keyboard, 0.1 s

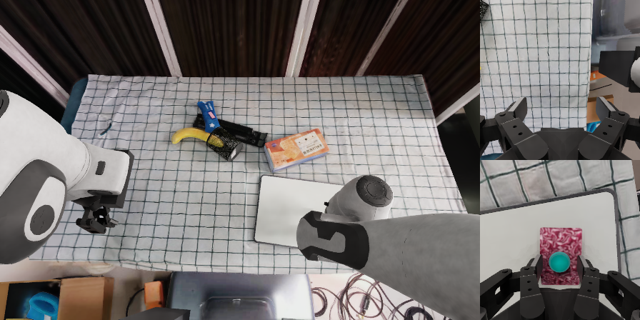R 256 825 153, 1 100 0, -32 0 -95, 44. L -262 544 147, 1 100 0, -5 0 -100, 85. Camera 857, -1 92 40, 100 1 0

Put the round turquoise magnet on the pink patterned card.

R> r2 z2
